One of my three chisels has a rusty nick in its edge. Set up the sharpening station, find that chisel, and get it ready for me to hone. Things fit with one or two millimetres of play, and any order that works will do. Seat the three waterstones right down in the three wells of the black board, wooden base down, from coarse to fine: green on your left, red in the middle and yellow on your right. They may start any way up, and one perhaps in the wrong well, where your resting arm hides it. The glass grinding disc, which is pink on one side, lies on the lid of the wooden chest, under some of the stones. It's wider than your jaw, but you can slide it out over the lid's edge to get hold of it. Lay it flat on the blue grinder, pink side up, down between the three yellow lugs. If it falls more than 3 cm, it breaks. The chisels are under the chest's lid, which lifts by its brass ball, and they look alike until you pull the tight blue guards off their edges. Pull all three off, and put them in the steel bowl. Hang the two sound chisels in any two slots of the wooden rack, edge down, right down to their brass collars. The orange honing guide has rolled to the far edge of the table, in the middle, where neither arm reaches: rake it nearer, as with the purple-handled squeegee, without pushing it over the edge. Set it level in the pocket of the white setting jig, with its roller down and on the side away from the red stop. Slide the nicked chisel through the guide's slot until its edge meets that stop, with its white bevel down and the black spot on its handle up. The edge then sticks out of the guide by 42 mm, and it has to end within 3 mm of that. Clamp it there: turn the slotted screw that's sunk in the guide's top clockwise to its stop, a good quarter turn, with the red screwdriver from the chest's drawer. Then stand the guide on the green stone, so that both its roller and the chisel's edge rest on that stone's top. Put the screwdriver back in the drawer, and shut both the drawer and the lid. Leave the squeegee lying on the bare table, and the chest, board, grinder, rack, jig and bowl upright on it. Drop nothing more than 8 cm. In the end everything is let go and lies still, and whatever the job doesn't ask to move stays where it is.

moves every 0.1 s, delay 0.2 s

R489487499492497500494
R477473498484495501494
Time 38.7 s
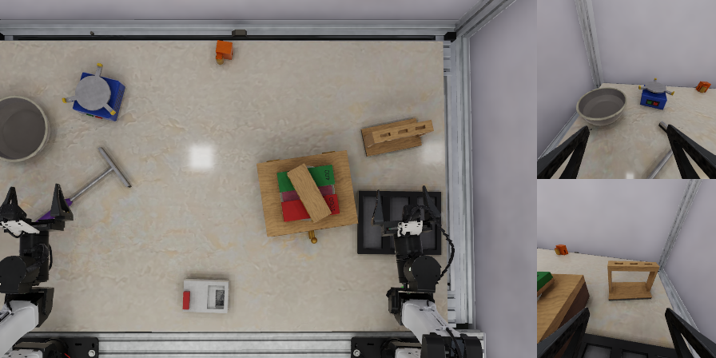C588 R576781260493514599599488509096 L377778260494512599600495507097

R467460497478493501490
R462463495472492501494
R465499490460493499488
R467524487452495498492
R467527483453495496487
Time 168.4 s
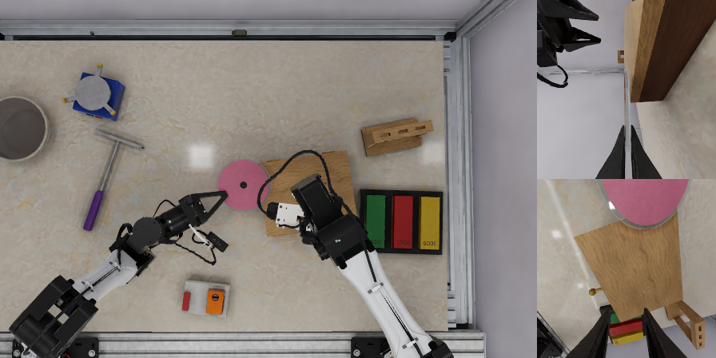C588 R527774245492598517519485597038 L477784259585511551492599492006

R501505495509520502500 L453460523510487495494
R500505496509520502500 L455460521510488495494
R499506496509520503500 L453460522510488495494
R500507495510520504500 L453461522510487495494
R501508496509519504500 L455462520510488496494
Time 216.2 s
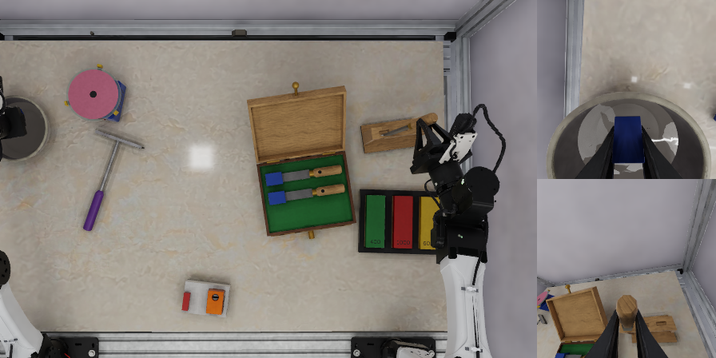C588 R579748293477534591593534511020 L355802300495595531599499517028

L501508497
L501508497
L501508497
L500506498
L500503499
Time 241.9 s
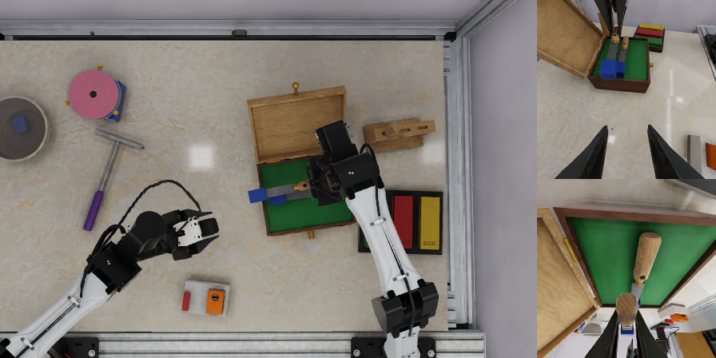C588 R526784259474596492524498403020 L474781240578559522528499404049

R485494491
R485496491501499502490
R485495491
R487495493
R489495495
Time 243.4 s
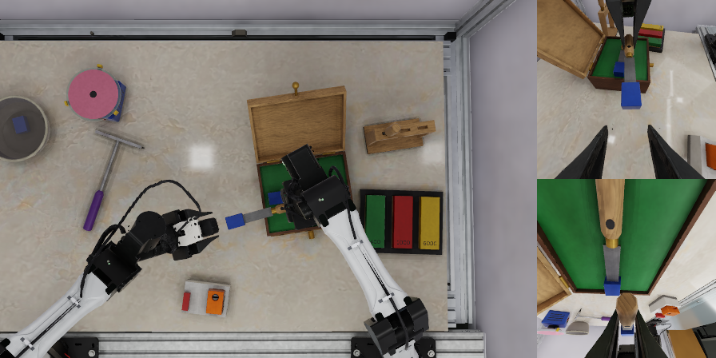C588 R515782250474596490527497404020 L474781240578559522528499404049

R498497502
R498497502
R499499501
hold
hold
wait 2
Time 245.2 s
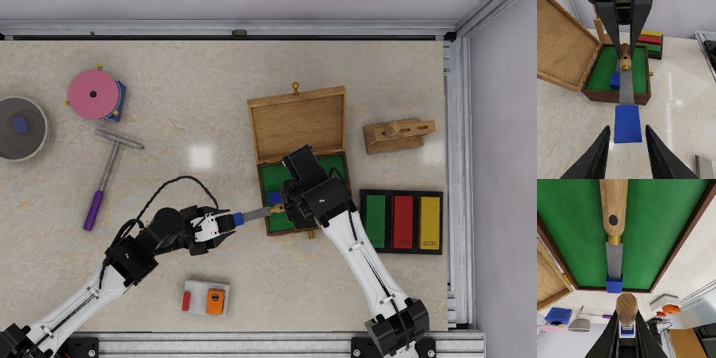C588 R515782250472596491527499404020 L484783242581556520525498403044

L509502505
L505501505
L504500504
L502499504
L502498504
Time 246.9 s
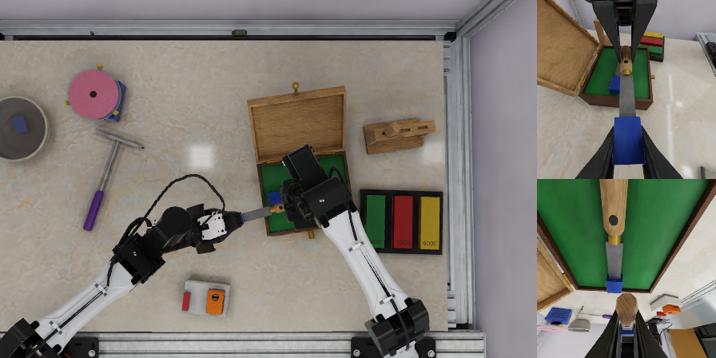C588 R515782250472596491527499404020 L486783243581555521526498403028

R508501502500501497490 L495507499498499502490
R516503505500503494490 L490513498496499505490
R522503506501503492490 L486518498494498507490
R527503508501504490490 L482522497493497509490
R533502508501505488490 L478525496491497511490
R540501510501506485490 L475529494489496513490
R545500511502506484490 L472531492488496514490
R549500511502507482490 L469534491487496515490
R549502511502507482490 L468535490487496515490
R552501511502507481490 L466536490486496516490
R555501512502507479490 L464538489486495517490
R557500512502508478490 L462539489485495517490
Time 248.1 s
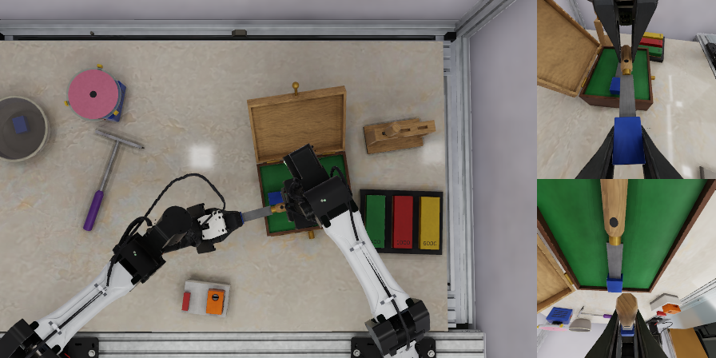C588 R515781251472596491527499404020 L487783243581555521526498403028

R560500512502508478490 L460540488485495518490
R562501512501508477490 L458543487484495519490
R563501512501509476490 L456544486483494520490
R563501512501508476490 L456544486483494520490
R562504511501508477490 L456546485483494520490
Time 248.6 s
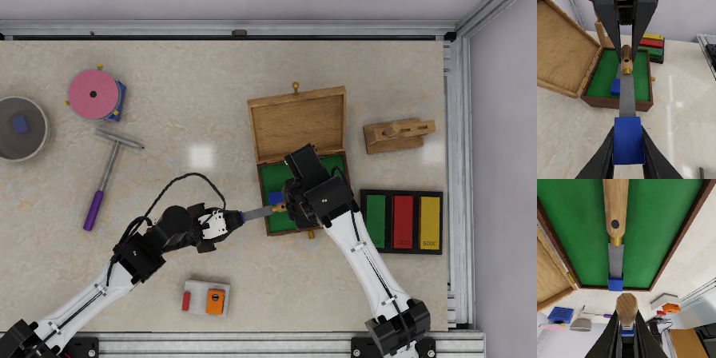C588 R516779251473596492526499403020 L487781244581555521526498403028

R556505510501507479490 L456545486483495520490
R549505510502507481490 L458542487484495518490
R530503506501504487490 L469529489489497513490
R514501500500501492490 L482514491494499507490
R506500497499500495490 L494502494
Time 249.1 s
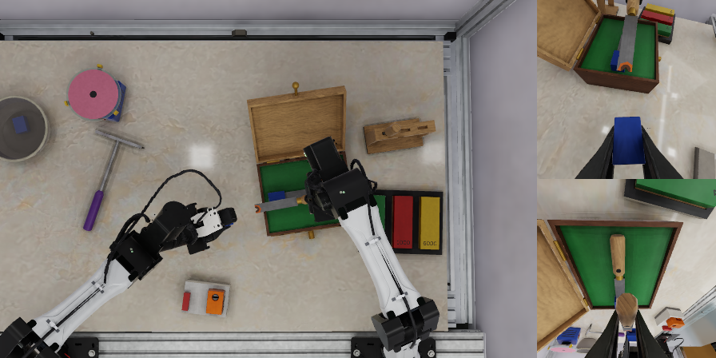C588 R532780255489599495518497402020 L477793242569570517533490406028

R502500499 L500495497
L502491500502501498490
R497502500 L503491501502501497490
R497503500 L503493501502501498490
R497504499 L503497501
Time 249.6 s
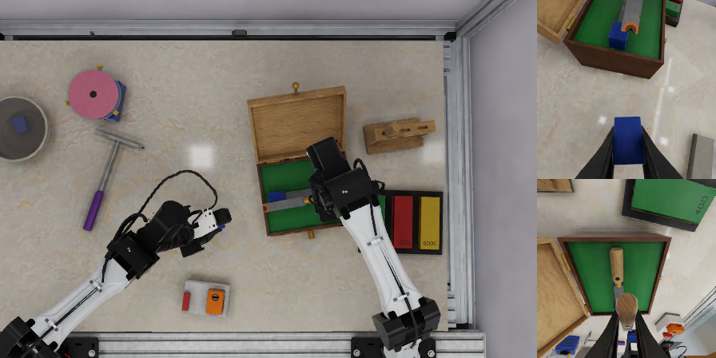C588 R534779255494600495517496402020 L474794240567573515534488407028

R498503500 L503499501
R499503500 L503499500
R499504500 L503499501
R499503500 L502499501
R499503500 L502499501
R499503500 L503499501
R499503500 L502499500
R500502500 L502500500
hold
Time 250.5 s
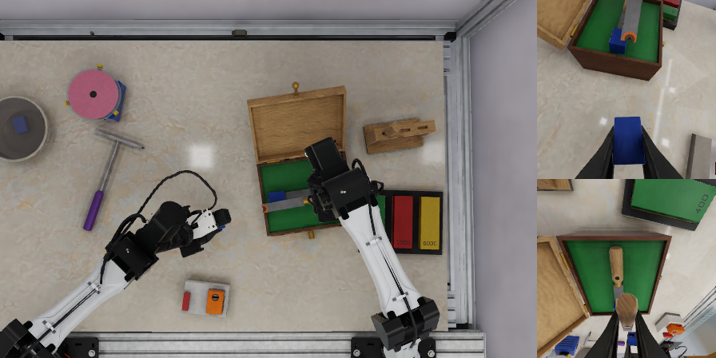C588 R533780254494600494517495402020 L475793240567572515533489406028

hold
hold
hold
R499504497500500503490 L487500506499495501490
R497507495500500506490 L473498513498491502490
R495507492501501508490 L460497518497486504490
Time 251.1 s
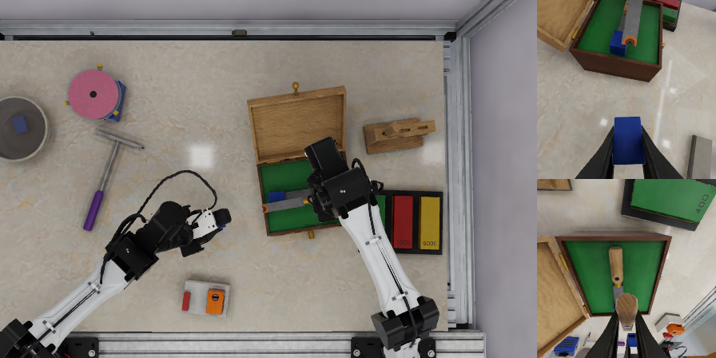C588 R533780254494600494517495402019 L475793240568572516533489406028

R495497496504501509490 L463495517497487503490
R494489499506501511490 L461493516497486504490
R493487501507502512490 L459496514496485506490
R493491498506502512490 L451500515494483508490
R494492499505501510490 L457502513494485508490
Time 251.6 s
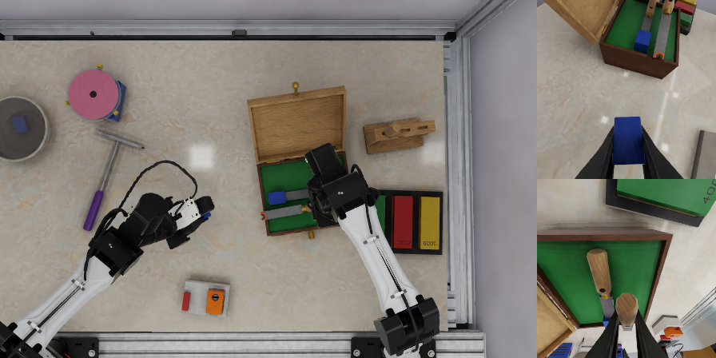C588 R532787250489599490518492402019 L465790247565572523543489411028

R494493500505501510490 L456502513494484508490
R494493502505502510490 L456502511494484508490
R495495500505502511490 L450500515494482508490
R497492501505502509490 L457499512495484507490
R497492503505502509490 L457499512495484507490
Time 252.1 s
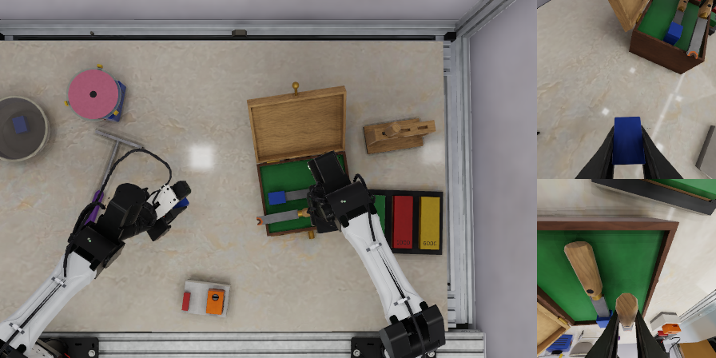C588 R531790246482598490518493402019 L451789254557576530558488419028

R497492505505502509490 L457499512494484507490
R497495504505502509490 L451497515494483507490
R498493504504502507490 L458495514495485506490
R498493505505502506490 L459490516496485505490
R497493507505502506490 L460488516497484505490
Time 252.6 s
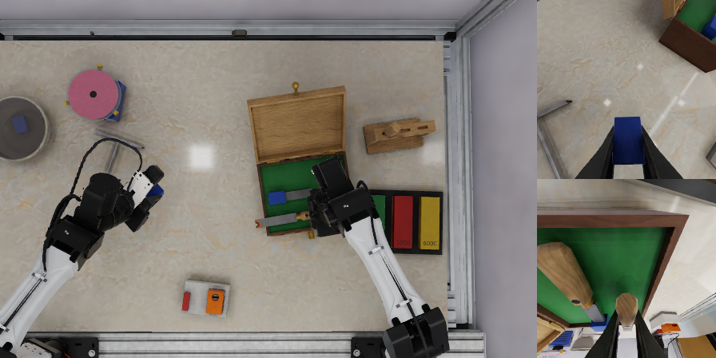C588 R530793245477597490517494402019 L436790259548581534571487431028

R498496505504502505490 L453487519496482506490
R499495505504501505490 L459489515497485506490
R500496505504501504490 L459490515496485506490
R502497505503501503490 L459492514495485506490
R503498505503501502490 L453493516494482506490
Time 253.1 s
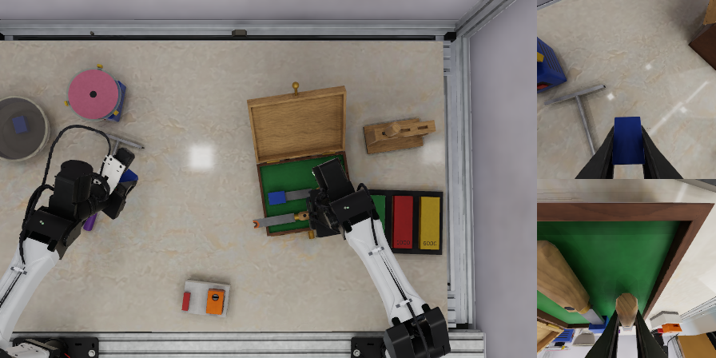C588 R529795245473596492517496402019 L424788265540583538581488442028

R503497505503501501490 L459496514495484506490
R503499504503501501490 L459501512493484506490
R504500504 L458505511491485506490
R504501504 L452505514491483507490
R504500503 L458506511492485506490
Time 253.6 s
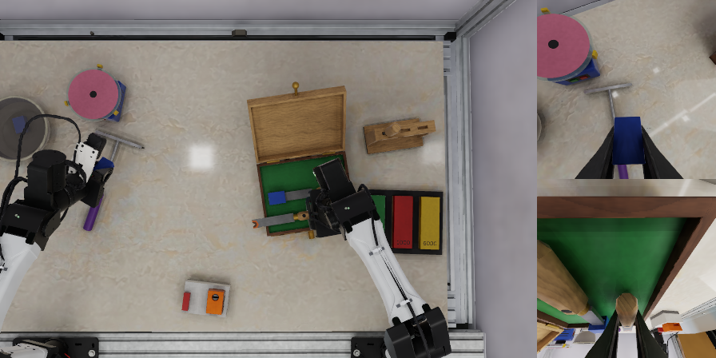C588 R528795245471595492517497402019 L412783272532585543589489455028

R505499503 L458507509491485506490
R505499503 L459506509490484506490
R505499503 L453505514490482506490
R505499503 L458505510491484506490
R505499503 L457506507491484506490
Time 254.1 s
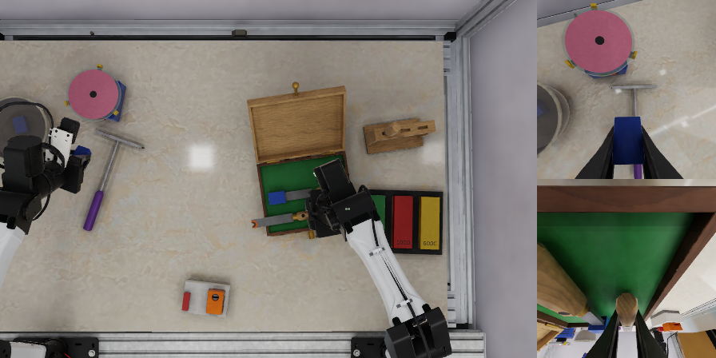C588 R528795245470595492517498401019 L398781279523587544595490470028

R505499503 L458507506490484506490
R505499503 L452505511490483506490
R505499503 L458506508490485505490
R504499503 L457507506490484505490
R503499502 L458507504489484505490
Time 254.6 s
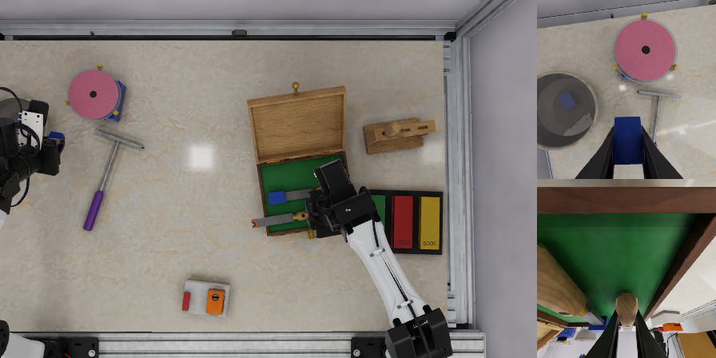C588 R528795245470595493517498401019 L384779287513589544599493486028

R502499501 L455506507489483505490
L459507504490485505490
L462509500489486504490
L469509496489488504490
L472508498490489504490
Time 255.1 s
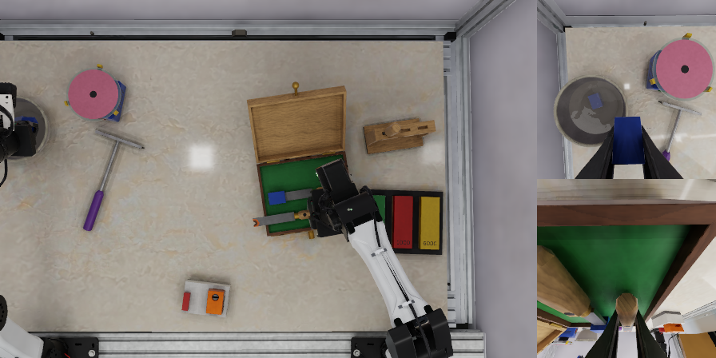C588 R529795246470595494516499401019 L371778292505591541600495500028

L473508496491489504490
L476509493490490503490
L478509493491491503490
L480509493491492503490
L481510492492492503490
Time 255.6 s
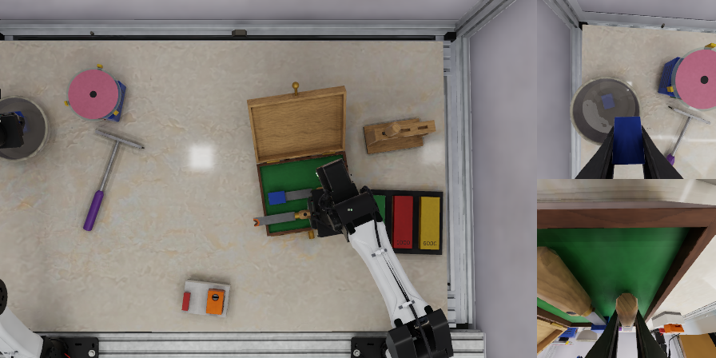C588 R529795246471595494516499401019 L365777295501592539600495508028

L482510493492492503490
L481509493492492503490
L483509493493493503490
L486510491493494503490
L489511489492495503490
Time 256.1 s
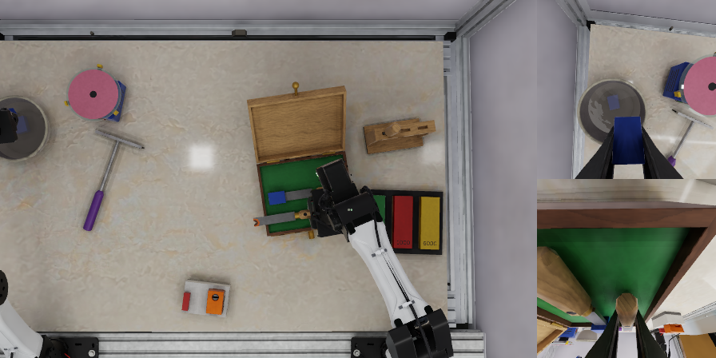C588 R529795246471595494516499401019 L362777297499593537599496512028

L490510489493495503490
L490510490493495503490
L490510491494496503490
L492509492494496503490
L493507495496497502490
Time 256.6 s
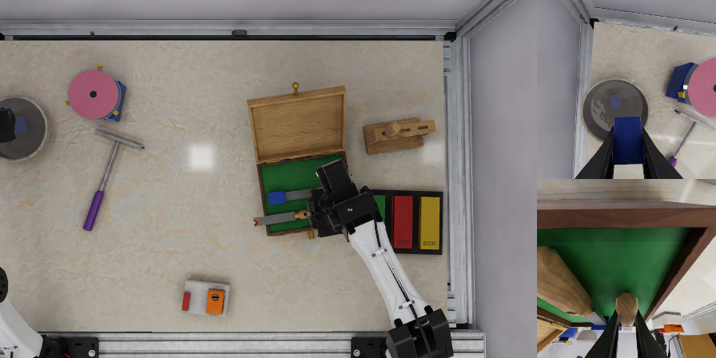C588 R529795246471595494516499401019 L361778295498594535599497514028

L496502497
L498499499
L500497500
L501497501
L501497501
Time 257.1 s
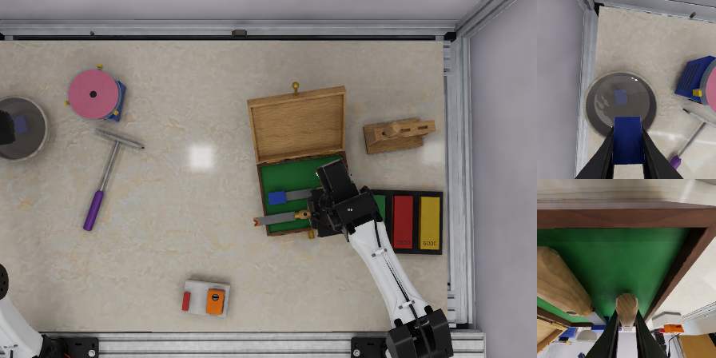C588 R529795246471595494516499401019 L359780294495595530599500517028

L501497501
L501497501
L501497501
L501497501
L501497501
L501497501
L501497501
L501497501
L501497501
L500498501
L500498501
L500498501
L500498500
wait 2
R499500500500500500515
R499500500500500500515
R499500500500500500514
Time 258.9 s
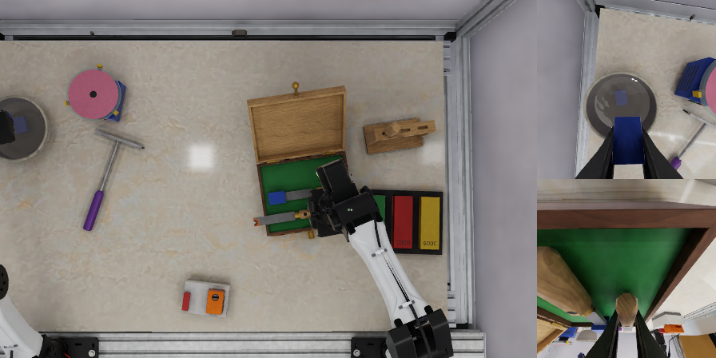C588 R529795246471596495516499401020 L359780294495595531598500517028

R497499499
R496499499
R496499499
R496499499
R502485500 L500513501
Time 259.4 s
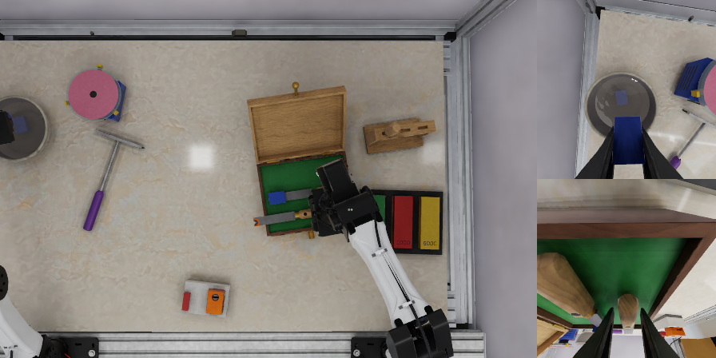C588 R530795247473596496516500401033 L359779294495595531598500517028

R508472501 L500525502
R510467500 L500528503
R518470504 L499532506500500500490
R522477505496498500500 L499529510
R521484506496498500500 L499528510
R519495506494497500500 L499527508
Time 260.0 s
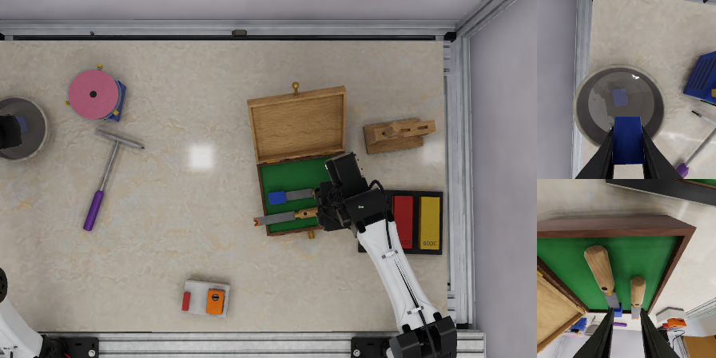C588 R534785252471596500513504401033 L359789293495596529598500517028

R515507502492496499500 L499523508
R511513501492496499500 L499522507
R510512501493496500500 L499521505
R508509500494497500500 L500521504
R506507501495497501500 L500520503
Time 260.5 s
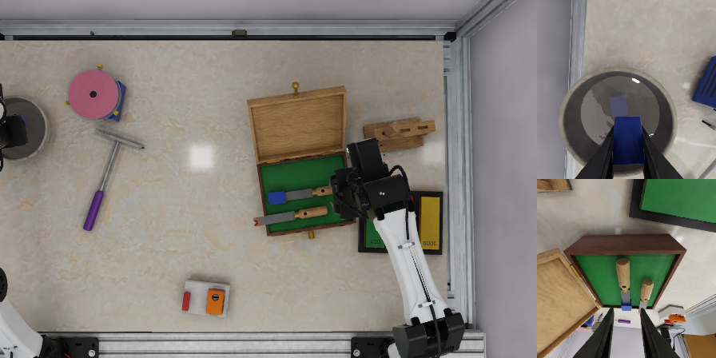C588 R540782258472596500513504401033 L359795295495595531598500517028

R505508500495497500500 L500521502
R505509499494497500500 L500522501
R505510500494498500500 L500523500497500499490
R504510499494498500500 L500521501497500499490
R502510496495498501500 L500520501497500499490
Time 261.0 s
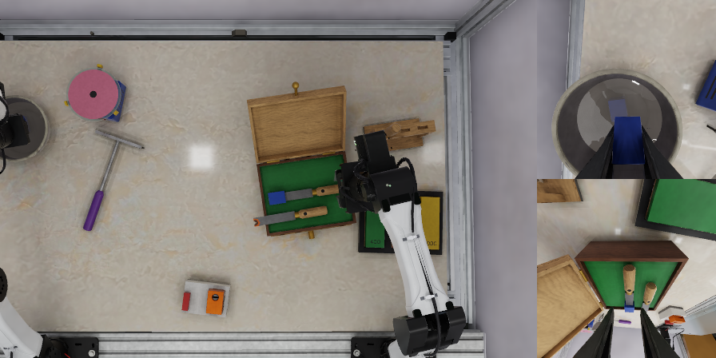C588 R543781261472596500514504401033 L359797295494594532598500517028

R501509494495498501500 L500520500496500499490
R499508493495498501500 L500520499496500499490
R500509493495498500500 L500520499496500499490
R500509493495498500500 L500520499496500499490
R500508494495498500500 L500519499496500499490
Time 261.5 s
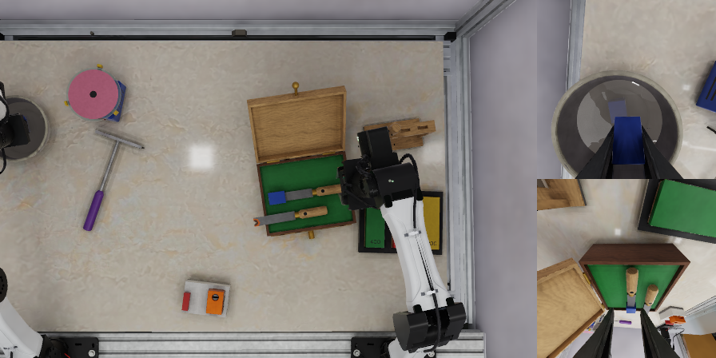C588 R544781261471596499515503401033 L359797296494594533598500517028

R499507495496499500500 L500514499
R500504497 L500505501
L500497502
L500494502
L500494502
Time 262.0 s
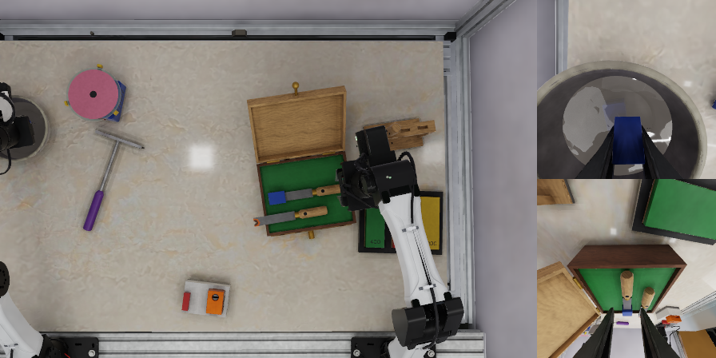C588 R543784260472596494516499401033 L359803295495596528598500517028

L500494502
L500494502
L500496501
L501497500
hold
hold
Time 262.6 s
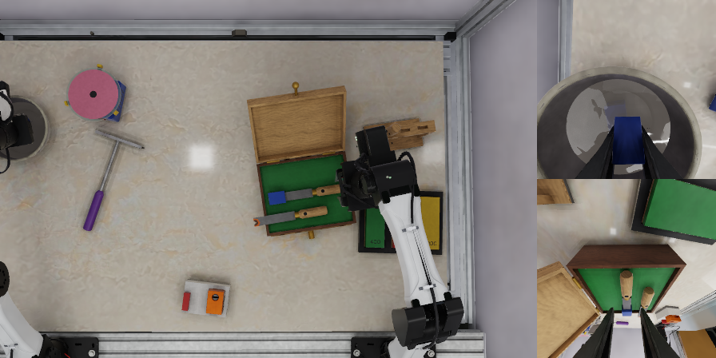C588 R543784260471596494516499401033 L359802296495595529598500517028

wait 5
R497509499
R494517499
R492523499
R492517501
R492514504503501501500
R491513504503501501500
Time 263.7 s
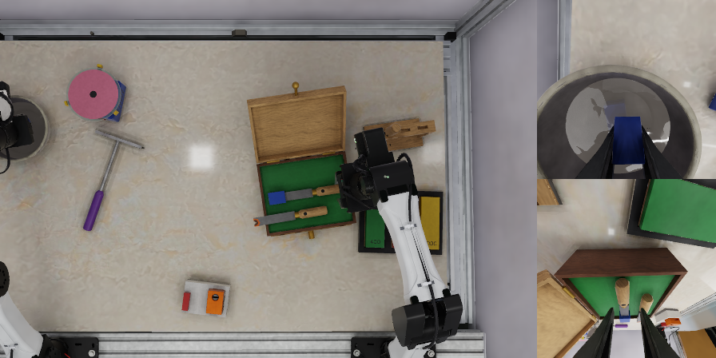C588 R544789258472596492516497401033 L359802295495596529598500517028

R490513502
R489511502
R488509502
R488510501
R488511500
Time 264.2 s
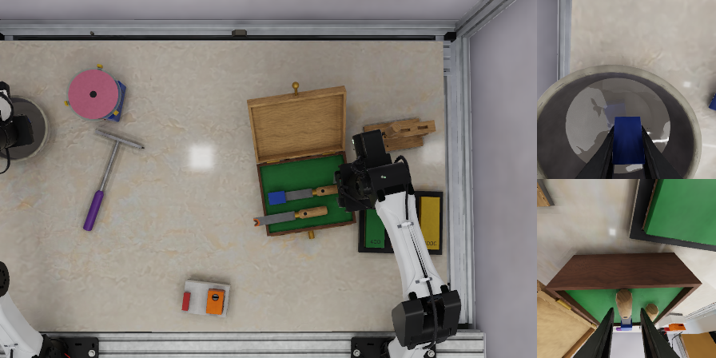C588 R543792259471596494515498401033 L359802295495596529598500517028

R490511500
R490508500
R491506500
R492505500
R492505499
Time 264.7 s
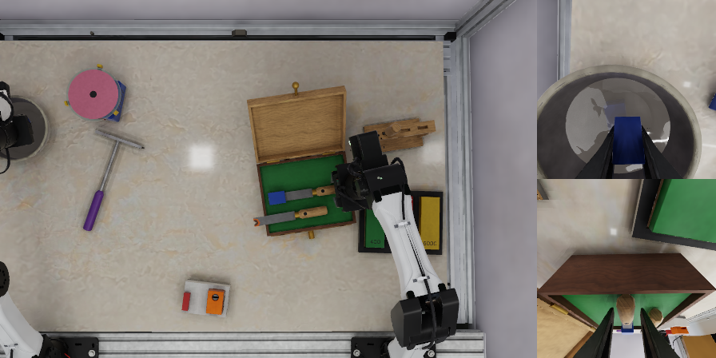C588 R542794260471596495515500401033 L359802295495596529598500517028

R492505498
R493505498
R496504499
R499502501
hold
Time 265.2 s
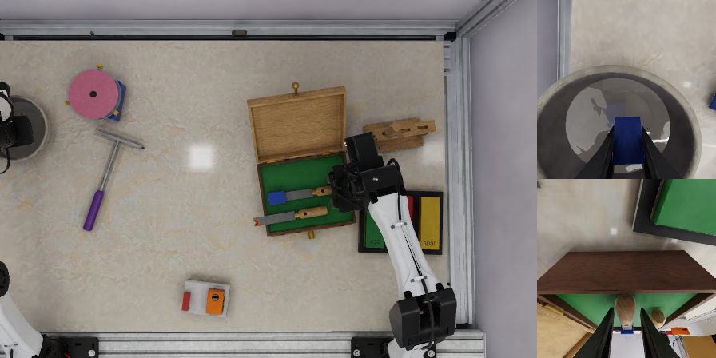C588 R540795259471596495515500401033 L359802295495596529598500517028

hold
hold
hold
R500500500500500500466 L500499500500500500515
R500500500500500500466 L500500500500500500515
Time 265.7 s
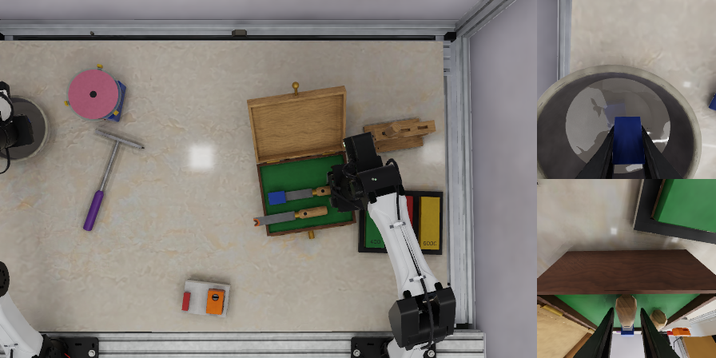C588 R540796259471596495515500401033 L359802295495596529598500517028

R501499500500500500480 L500499500500500500514
R500499500500500500481
R500499500500500500481
hold
R500493500 L500486498500500500508
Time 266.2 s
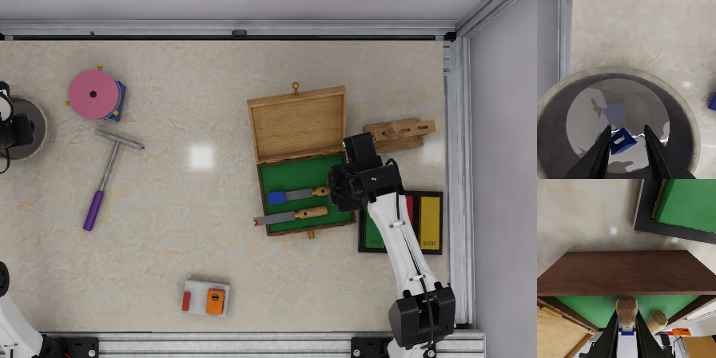C588 R540796259471596495515500401020 L359802296495595529598500517041

R499486499 L500471497501500500508
R499480499 L500457497501500500506
R499480500 L500462497
R497477499 L503464493500501500500
R496475497 L507470487498502500500
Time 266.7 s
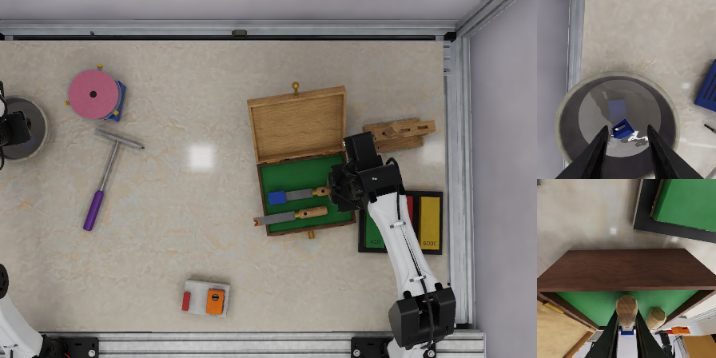C588 R540793260471596495515500401020 L359790297495594533598499517049

R495474496 L508474485497502499500
R489475494500498500490 L520479483499507499500
R485478492500497500490 L531486480502511498500
R483481491500497500490 L539496478502514497500
R482483490500497500490 L546504481504516497500
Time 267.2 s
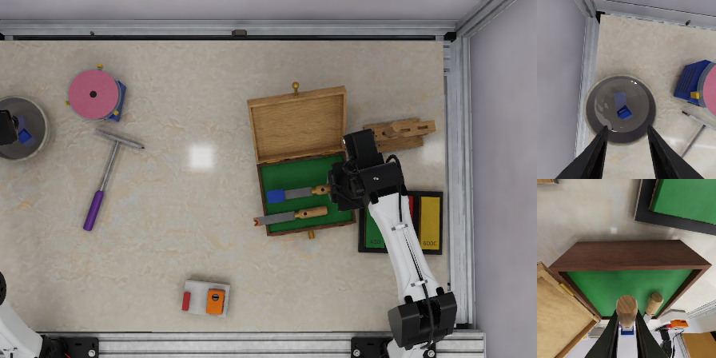C588 R538788259471596495516499401020 L361778292496594535599499515049

R482485491500497500490 L547509489506517497500
R482485492 L547514489507518497500
R486486494 L536513495506514497500
R485488494501498500490 L536510495507514497500
R483489493 L538508495508515497500
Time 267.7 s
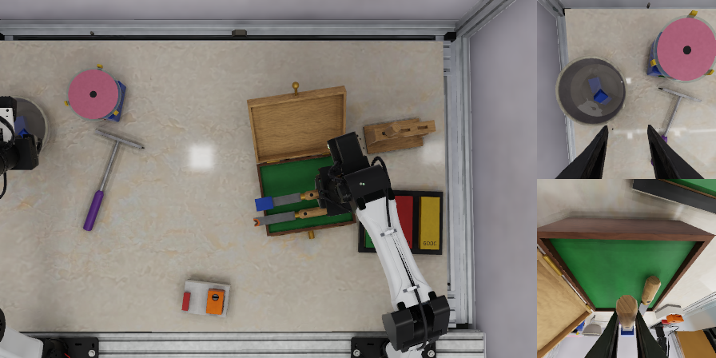C588 R531785257471596493520499402020 L377777282506593537600495496049

R480488492501497500490 L544511489508517497500
R483489494 L538510492506514497500
R483490494501497500490 L538508493507514497500
R484491494 L538509493507514496500
R481492493500498500490 L544513486507517496500
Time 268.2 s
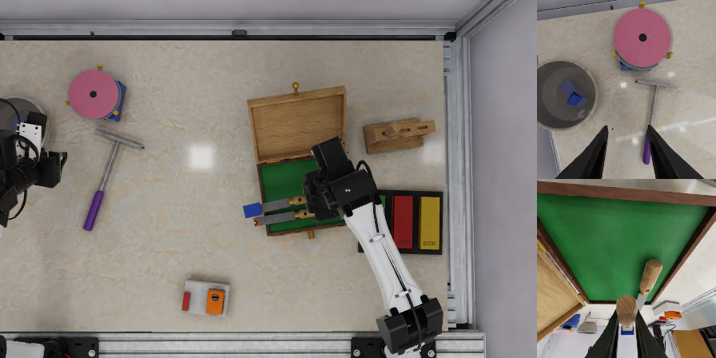C588 R525784254471595493523499403020 L389776278515589543598493480049

R484493494 L538511490506514497500
R483492494501498500490 L539509491507515496500
R483492494501498500490 L539509491507515496500
R480491493501497500490 L545512486506517496500
R483491495 L537512489505514497500
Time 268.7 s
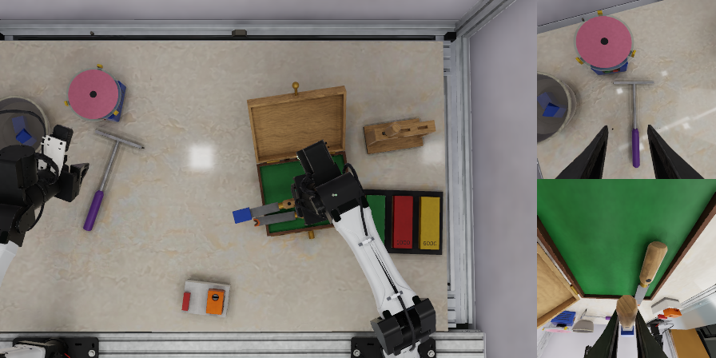C588 R519783252471595491526499403019 L402777272525585546593492465049

R490493497 L538510489506514496500
R497494498 L538511488506514496500
R500494500 L545512484506517495500
R500494500 L538511488505514496500
R500494500 L538510488505514496500
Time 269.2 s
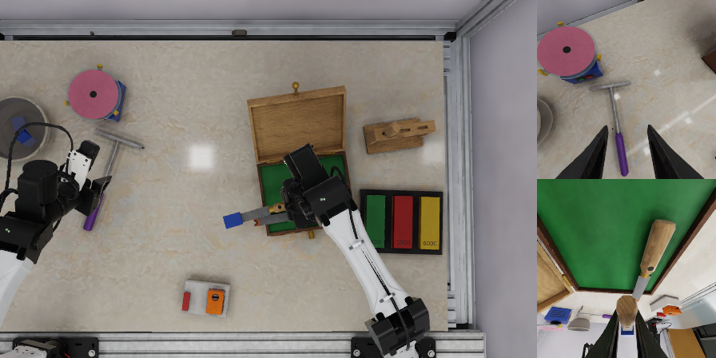C588 R515783251471595491528499404019 L415777266536581546585491449049

R500495500 L538510487506514496500
R500496500 L545511482507517495500
R500497500 L537511486505514496500
R500498500 L537510487505514495500
R500498500 L538509487506515495500
